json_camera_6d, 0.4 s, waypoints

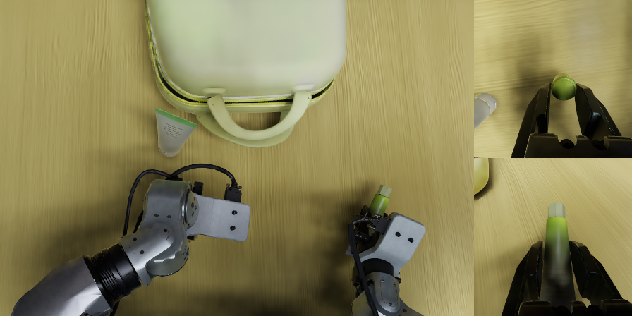R 216 90 842, 17 -65 74, 90 41 14, 28. L -69 98 789, 6 26 96, -13 96 -25, 25. Camera 841, 19 -23 -96
{"right": {"position": [0.216, 0.090, 0.842], "rotation": [0.396, -0.646, -0.653, 0.902, 0.407, 0.144], "gripper": 0.028}, "left": {"position": [-0.069, 0.098, 0.789], "rotation": [0.990, 0.108, -0.093, -0.128, 0.958, -0.255], "gripper": 0.025}}

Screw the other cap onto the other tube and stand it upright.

{"right": {"position": [0.183, 0.070, 0.788], "rotation": [-0.041, -0.386, -0.922, 0.989, -0.145, 0.016], "gripper": 0.000}, "left": {"position": [-0.036, 0.086, 0.732], "rotation": [0.848, -0.285, -0.447, 0.185, 0.949, -0.254], "gripper": 0.000}}
